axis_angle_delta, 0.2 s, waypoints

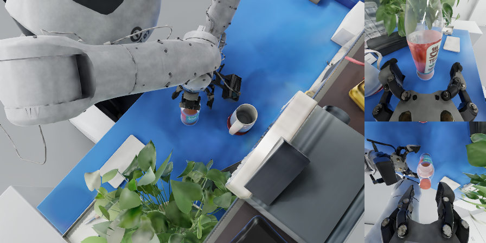R 279 29 242, 1 0 -100, 51 -86 0, 55. L 266 48 92, 42 -90 -9, -91 -42 0, 119. Camera 432 -190 1050, -15 18 -97, 76 65 0

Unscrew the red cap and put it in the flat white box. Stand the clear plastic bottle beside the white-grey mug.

right position: -0.2 0.0 -0.3; rotation: 0.51 0.79 0.34 0.3; gripper: 5.5
left position: 0.6 -0.6 0.0; rotation: -0.08 -0.81 0.58 0.2; gripper: 12.0
